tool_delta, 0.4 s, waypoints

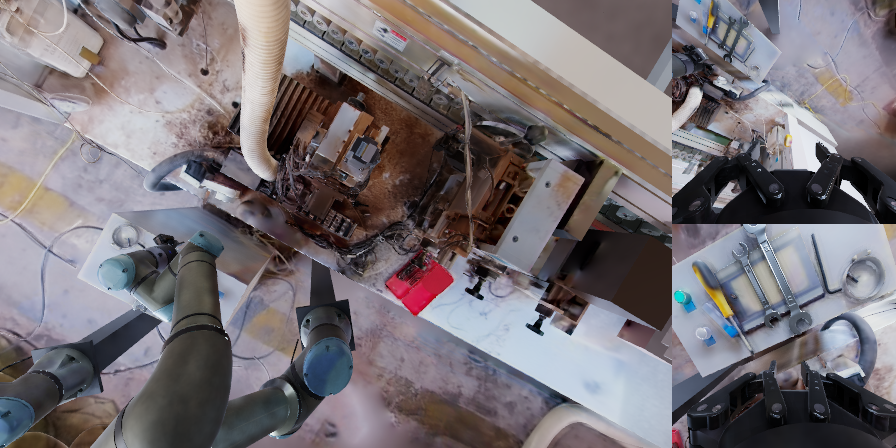R -416 1006 -166, 6 100 1, -56 3 83, 43. L -835 495 -141, -9 89 46, -99 -3 -14, 88. Camera 1280, 7 99 -8, 100 -7 0

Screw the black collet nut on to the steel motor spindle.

R298509470508491586499
